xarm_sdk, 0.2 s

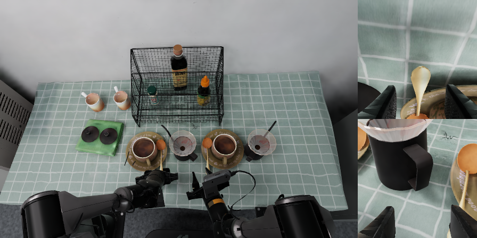R 163 -47 76, 82 25 -51, 30 -96 0, 42. L 174 103 52, 44 -4 -90, -5 100 -7, 36. Camera 0 -2 873, 43 3 -90, -2 -100 -5
right.set_servo_cartesian([162.6, -46.6, 76.2, -179.8, -59.2, 17.0])
right.set_gripper_position(360)
left.set_servo_cartesian([173.8, 102.8, 52.2, -175.6, 25.9, -174.9])
left.set_gripper_position(307)

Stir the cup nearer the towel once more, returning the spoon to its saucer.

right.set_servo_cartesian([162.7, -46.6, 76.2, -180.0, -59.2, 17.3])
right.set_gripper_position(361)
left.set_servo_cartesian([177.4, 103.5, 38.4, -171.2, 26.1, -173.1])
left.set_gripper_position(305)
